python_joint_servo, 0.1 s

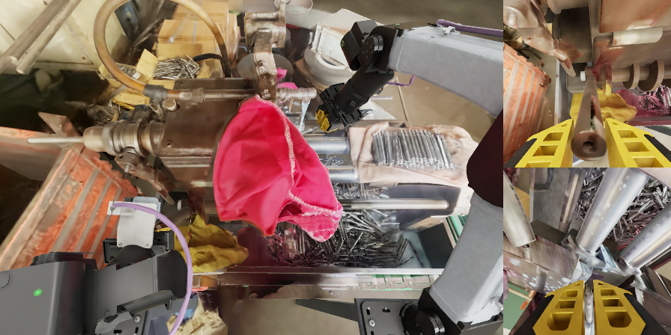R joints 12 122 101 -60 -15 77, 427 -174 74, 9 28 -96, -88 -42 -20, 4. L joints -73 54 29 -51 -40 -65, 149 191 83, 67 3 -75, -2 -100 -7, 26. Camera 48 1 539, 48 1 -88, 1 -100 -1
right.servo_j([0.209, 2.136, 1.756, -1.042, -0.259, 1.336])
right.gripper.move(0.004)
left.servo_j([-1.272, 0.951, 0.498, -0.893, -0.704, -1.137])
left.gripper.move(0.026)

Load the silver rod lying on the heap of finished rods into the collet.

right.servo_j([0.224, 2.130, 1.764, -1.060, -0.259, 1.339])
right.gripper.move(0.000)
left.gripper.move(0.000)
